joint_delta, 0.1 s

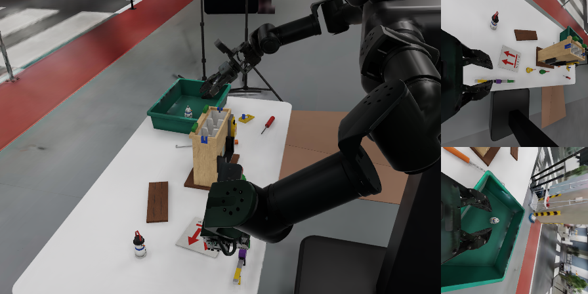R joints -50 -60 65 -76 -65 19 12, 614 -362 108, 69 33 -64, 43 -90 0, 50. L joints -25 93 -57 -90 31 -20 -55, 313 416 116, 6 -55 -83, -100 -8 -2, 35. Camera 152 1109 837, 21 -82 -54, -97 -25 0

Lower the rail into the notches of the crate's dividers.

R500499500500500500499501 L507526493467477492497501
